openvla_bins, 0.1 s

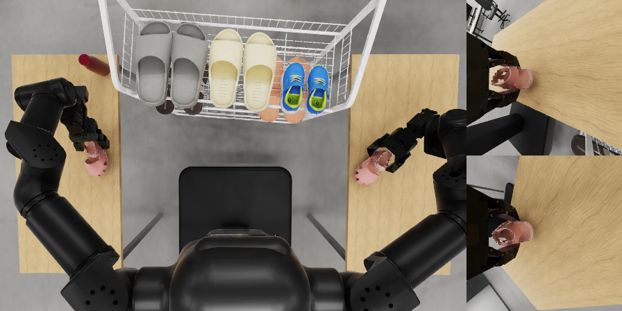R 508 24 1151, -11 46 88, 64 71 -29, 55. L -488 -22 1158, -12 41 90, 98 -10 17, 55. Camera 1109, -1 6 -100

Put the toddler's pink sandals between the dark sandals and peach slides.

128 129 120 128 128 128 109 128 129 120 128 128 128 107
